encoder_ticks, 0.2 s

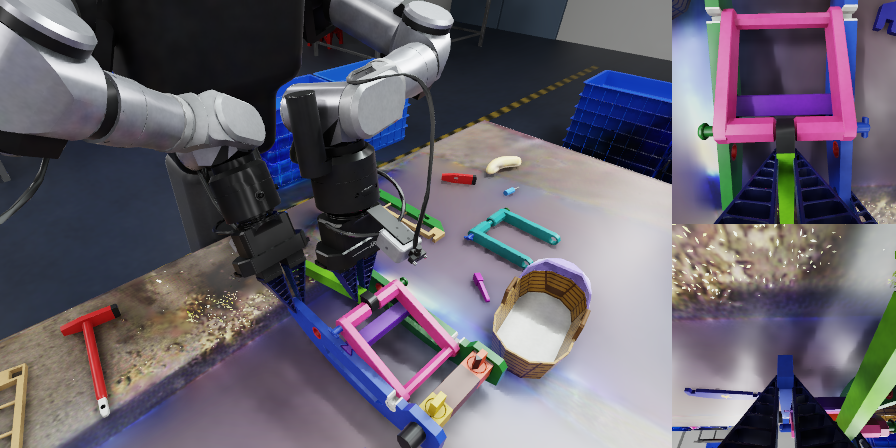R joints -94 -44 110 -131 -32 74 -144, 343 -88 57, 46 2 -89, -4 100 1, 14. L joints -81 26 -68 -86 61 86 10, 412 -16 91, 27 0 -96, 3 -100 1, 16. Camera 720 -321 550, -61 51 -60, 64 77 0
974,1552,3302,561,1680,2894,412,14,1121,2345,1280,1069,2745,3031,2158,16

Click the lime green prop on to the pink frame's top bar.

974,1552,3302,561,1680,2894,412,0,1125,2341,1275,1079,2743,3026,2162,0
